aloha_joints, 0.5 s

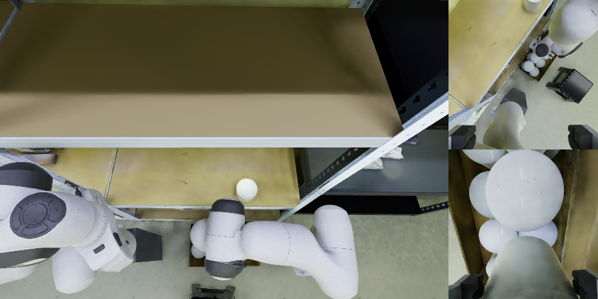R joints 7 70 -4 -127 4 176 34, 71 -80 -250, 3 -34 -94, 100 4 2, 76. L joints 8 -77 -3 -154 -2 79 25, 33 224 442, 2 -2 -100, -81 -59 0, 78. Camera -23 -48 1092, 41 0 -91, 2 -100 1
[0.148, -1.341, -0.054, -2.696, -0.041, 1.384, 0.436, 1.00, 0.124, 1.214, -0.072, -2.212, 0.063, 3.078, 0.585, 0.97]

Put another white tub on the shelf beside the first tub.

[0.148, -1.341, -0.054, -2.696, -0.041, 1.384, 0.436, 1.00, 0.188, 0.806, -0.107, -2.554, 0.031, 3.013, 0.545, 0.83]
